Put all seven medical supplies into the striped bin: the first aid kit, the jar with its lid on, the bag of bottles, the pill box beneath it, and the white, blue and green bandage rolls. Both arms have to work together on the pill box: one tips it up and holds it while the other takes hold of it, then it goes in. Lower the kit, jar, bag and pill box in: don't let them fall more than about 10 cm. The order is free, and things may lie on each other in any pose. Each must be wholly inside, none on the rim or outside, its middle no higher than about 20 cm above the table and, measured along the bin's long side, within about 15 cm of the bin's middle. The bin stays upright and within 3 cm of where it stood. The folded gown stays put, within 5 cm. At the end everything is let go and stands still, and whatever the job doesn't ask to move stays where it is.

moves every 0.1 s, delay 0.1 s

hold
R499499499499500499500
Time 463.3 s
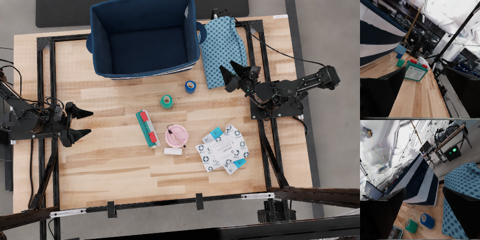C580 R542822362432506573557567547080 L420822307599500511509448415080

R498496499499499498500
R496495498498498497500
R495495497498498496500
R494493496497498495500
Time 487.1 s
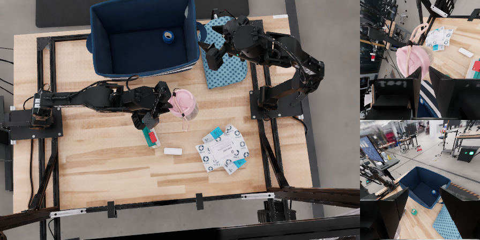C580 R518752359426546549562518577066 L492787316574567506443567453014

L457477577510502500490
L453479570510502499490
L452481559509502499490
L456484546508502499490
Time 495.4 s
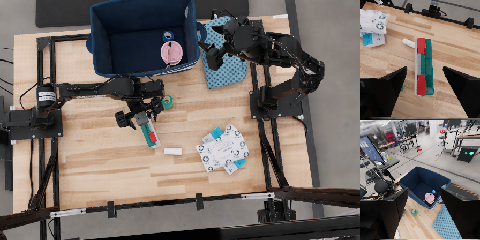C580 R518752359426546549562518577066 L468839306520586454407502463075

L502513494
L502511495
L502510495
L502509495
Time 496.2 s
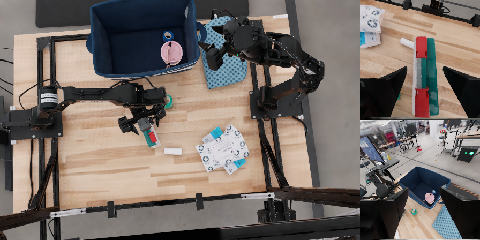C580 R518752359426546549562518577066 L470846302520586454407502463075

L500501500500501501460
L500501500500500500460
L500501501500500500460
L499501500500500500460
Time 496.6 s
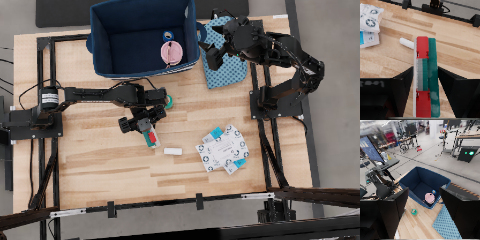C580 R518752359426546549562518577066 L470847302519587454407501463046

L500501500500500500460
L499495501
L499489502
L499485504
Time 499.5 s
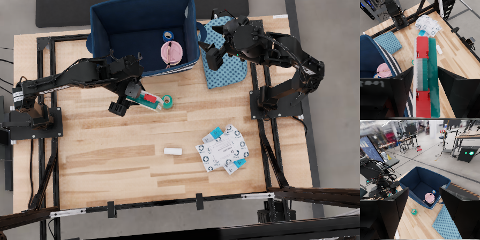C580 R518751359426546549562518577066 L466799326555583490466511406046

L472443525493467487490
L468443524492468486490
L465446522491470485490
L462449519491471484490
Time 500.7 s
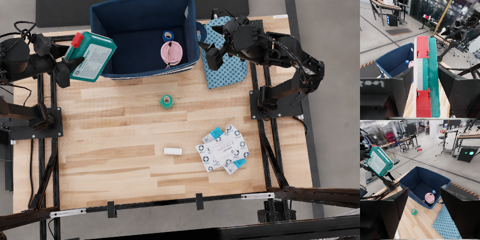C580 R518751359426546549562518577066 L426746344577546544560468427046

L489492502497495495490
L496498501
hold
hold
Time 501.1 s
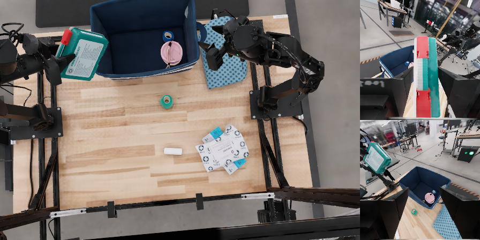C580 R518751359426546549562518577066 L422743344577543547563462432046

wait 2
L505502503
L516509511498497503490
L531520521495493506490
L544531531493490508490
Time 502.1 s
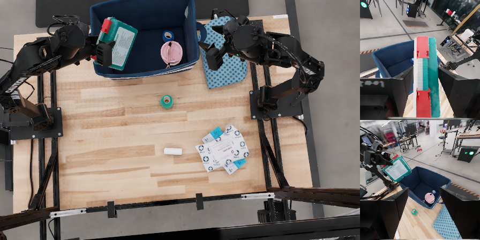C580 R518751359426546549562518577066 L448765363556562554582467452046

L549590548493481515490
L540595545494481514490
L530596541495482513490
L521593536496484513490
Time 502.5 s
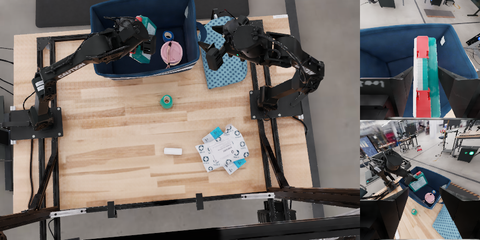C580 R518751359426546549562518577066 L466803381527577559596483478046

L513584528498486512490
L506571521499489510490
L501553515500492507490
L500531509500495504490
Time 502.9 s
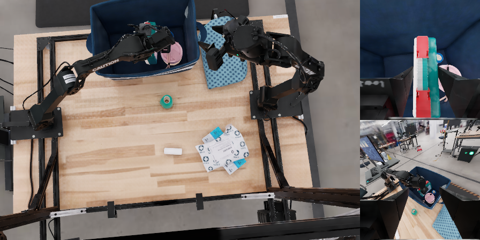C580 R518751359426546549562518577066 L470835391503581559600499496046

L499511504
hold
hold
hold
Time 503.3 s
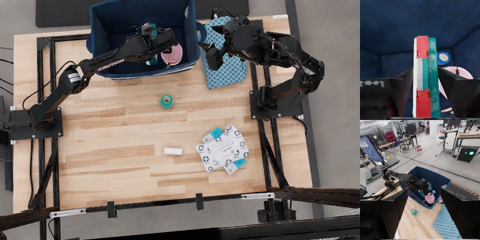C580 R518751359426546549562518577066 L470841393500581559600501499046

hold
hold
L500499500500500500532
L500501499500500500532
L500500500500500500528
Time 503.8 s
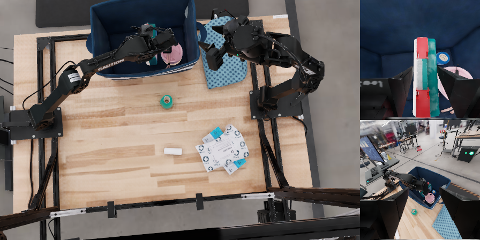C580 R518751359426546549562518577066 L470840393500581559600501499058

L500502500500500501510
hold
hold
hold
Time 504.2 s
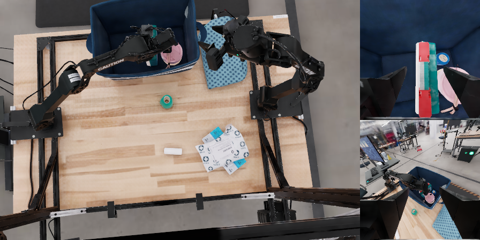C580 R518751359426546549562518577066 L470840393500580560600501499077

hold
L500495497
L500491492
L499487491
L500489492
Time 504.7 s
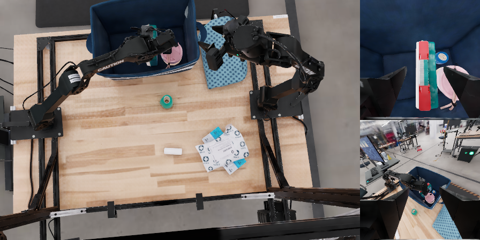C580 R518751359426546549562518577066 L470838391499580559600501499077

L500494496
L500498498
hold
hold
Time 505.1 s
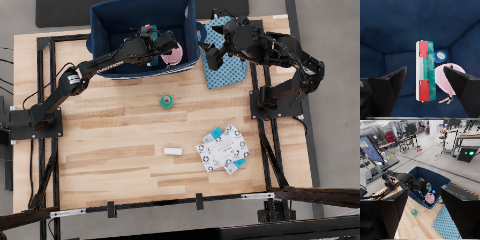C580 R518751359426546549562518577066 L470836389499580560600501499077

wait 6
L501494498500503499500
L506475489501509495500
L510452479503516491500
L511433468505522489500
L507423461507526488500
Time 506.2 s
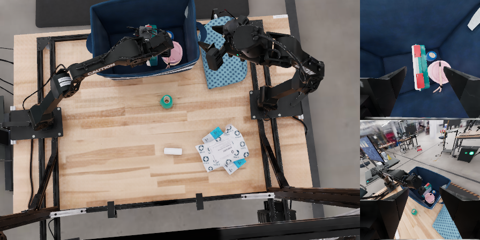C580 R518751359426546549562518577066 L472823384515578560599493484077

L501423458509528487500
L496430460510525488500
L493444467510520490500
L493465479507513494500
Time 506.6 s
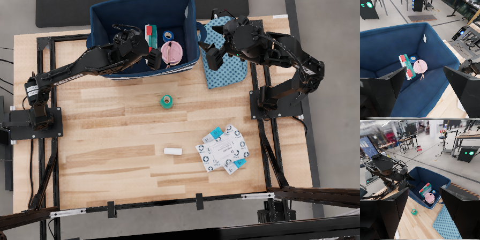C580 R518751359426546549562518577066 L474794369549565557584481450077

L497486491503506497500
L499499499
hold
hold
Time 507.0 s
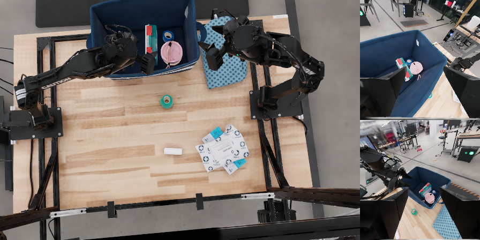C580 R518751359426546549562518577066 L472787365557561555579479442077

hold
L506503489501504501500
L519510461504515502500
L530522424508528503500
L530529400512536503500
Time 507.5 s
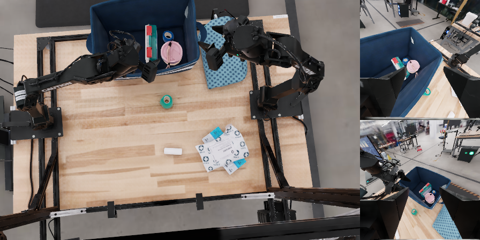C580 R518751359426546549562518577066 L477790355563560550571483432077

L520532393513537501500
L508528405512533500500
L500520438508522500500
L498507475503509500500
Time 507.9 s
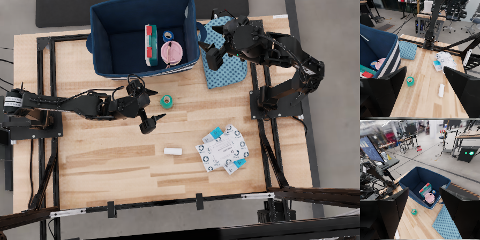C580 R518751359426546549562518577066 L484802316580556524531497405077

L499500496
hold
hold
hold
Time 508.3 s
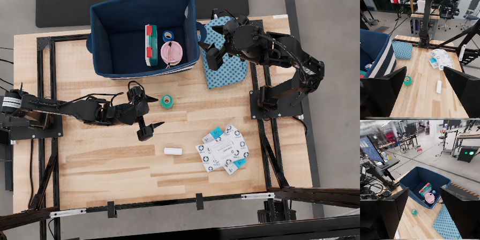C580 R518751359426546549562518577066 L484803313581555521526498404077

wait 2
L506533512500499506500
L510605540499496518500
L496663562495494529500
L489612541495497520500
L485566524496498512500
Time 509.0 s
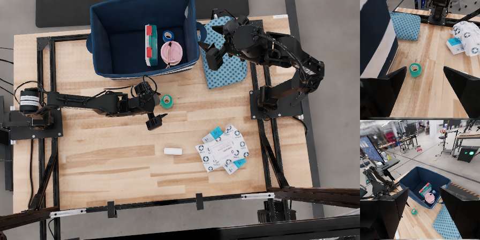C580 R518751359426546549562518577066 L482844329563575522532501405077

L494526509498499504500
L495516506
hold
hold
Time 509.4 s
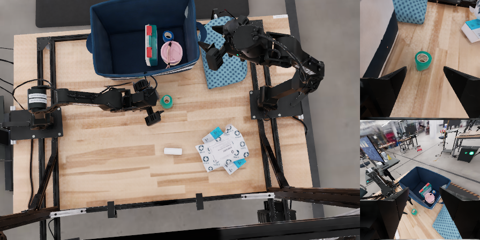C580 R518751359426546549562518577066 L479854332558579521533501406077

hold
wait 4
L504505502
L507509503
L508511504
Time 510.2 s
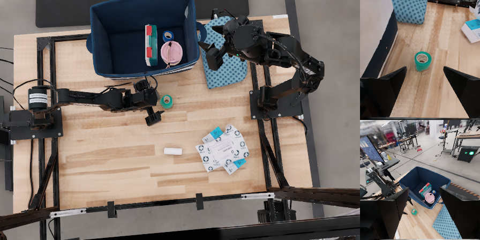C580 R518751359426546549562518577066 L480855333558579521533501406077

L508512505
L509512505
L506508503
L505508503
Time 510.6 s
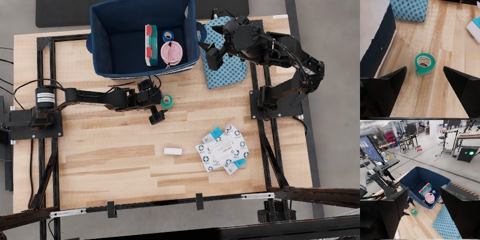C580 R518751359426546549562518577066 L483860335558579521534501406077

L507508502
L508509502
L507508502
L506508503
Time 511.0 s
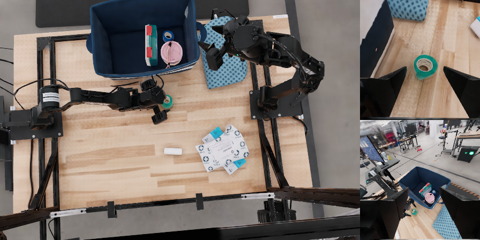C580 R518751359426546549562518577066 L486863335558579521534501406077

L505506502
L504505501
L505504502
L504504502
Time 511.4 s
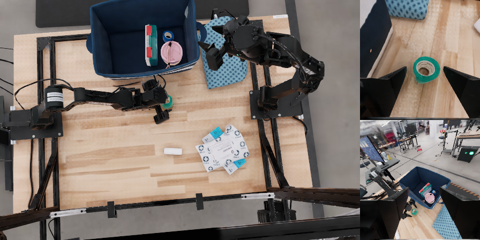C580 R518751359426546549562518577066 L487866336558579521534501406077

L501502501501500500460
L500500500501500500460
L500500499500500500460
L500500499500500500460
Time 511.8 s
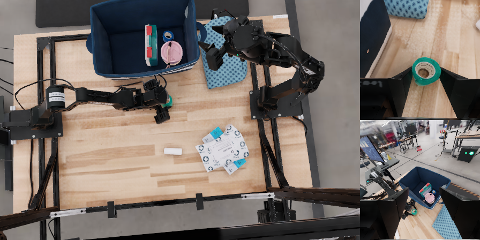C580 R518751359426546549562518577066 L488867336558579521533501406049

L500501500500500500460
L500500499500500500460
L498494500
L498488499
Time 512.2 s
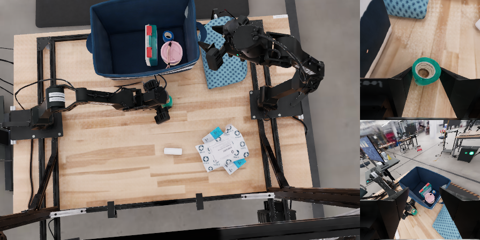C580 R518751359426546549562518577066 L488866336558579521533501406049

L497485499
L497485499
L498491499
L499496500
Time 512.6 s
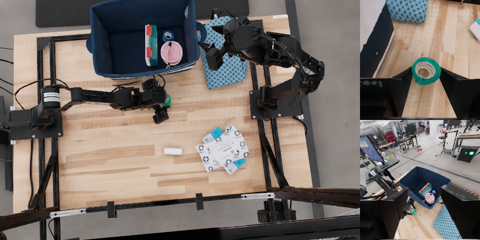C580 R518751359426546549562518577066 L487861336558579521533501406049

hold
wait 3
L505486491500504498490
L515450469500514491490
L520409443500525484490
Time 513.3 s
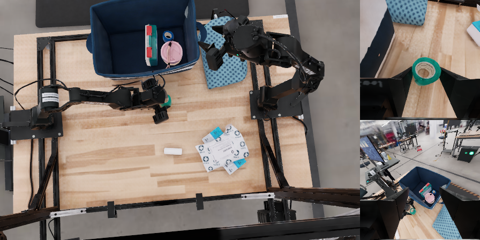C580 R518751359426546549562518577066 L488857333560578519530500405049

L513384428500531479490
L499388431501529480490
L492423453501520486490
L494468480501509494490
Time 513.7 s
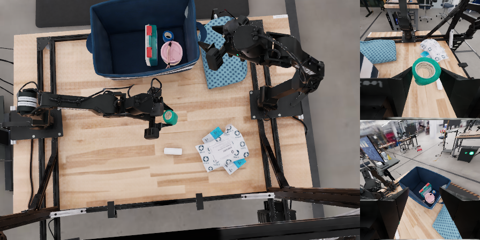C580 R518751359426546549562518577066 L493816308580559492492497400049

L499495497
L500502500
hold
hold
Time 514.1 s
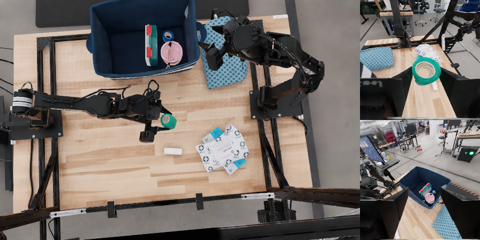C580 R518751359426546549562518577066 L492811305582557488487498401049

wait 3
L502497506
L507487524499501499490
L510475546499501497490
L510465565500502496490
L504458579501502494490
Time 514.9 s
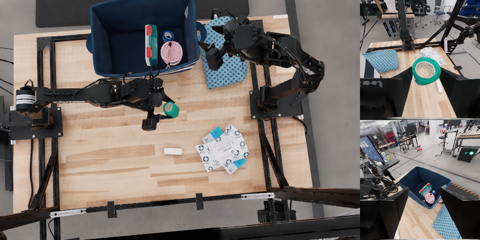C580 R518751359426546549562518577066 L495804318583554487487497401049

L495454585501502492490
L486455583502502492490
L480459573502501492490
L479468555502501493490
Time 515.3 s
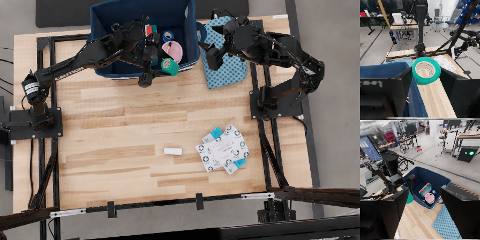C580 R518751359426546549562518577066 L493787351588545486484500401049

L485481534502501496490
L494493513
L499499502
hold
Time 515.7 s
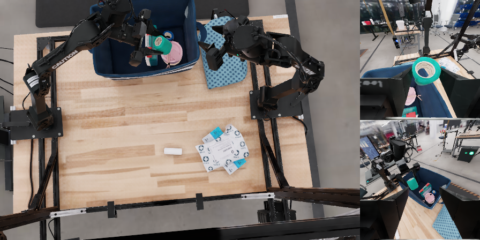C580 R518751359426546549562518577066 L488780363590541486483503401049

hold
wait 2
L504512506501499502490
L513543521503498509490
L521584538506498518490
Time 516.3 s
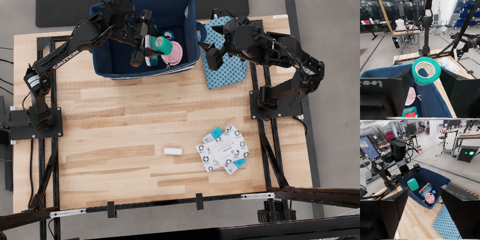C580 R518751359426546549562518577066 L489783364589543486483503401049

L520614546509499524490
L512622542509501526490
L502606533508502523490
L498570520505503515490
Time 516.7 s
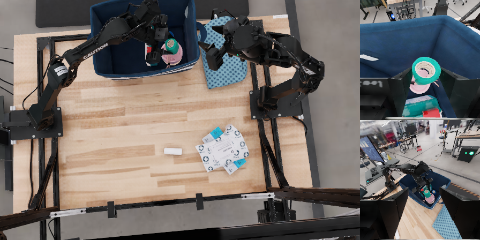C580 R518751359426546549562518577066 L494827380570571492482507402049

L498529508502502506490
L500504501
L500498500
hold
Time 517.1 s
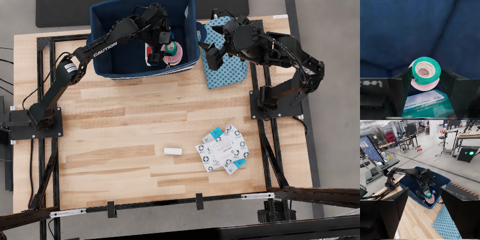C580 R518751359426546549562518577066 L493840384563577493478508403049

hold
hold
L500499500501499500521
L500499500500500500522
L500499500500500500519
